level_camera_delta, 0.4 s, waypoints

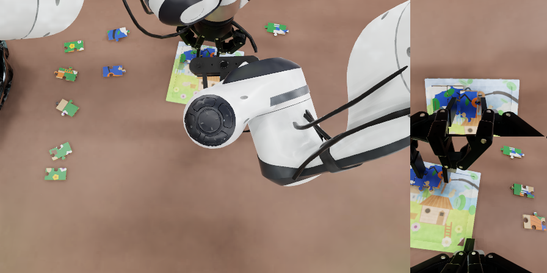R 72 846 363, 16 88 44, 99 -16 -4, 0. L 17 836 481, -5 100 0, 98 5 -19, 37. Camera 866, 1 94 33, 100 -1 0

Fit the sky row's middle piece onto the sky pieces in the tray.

L502503501501499500490
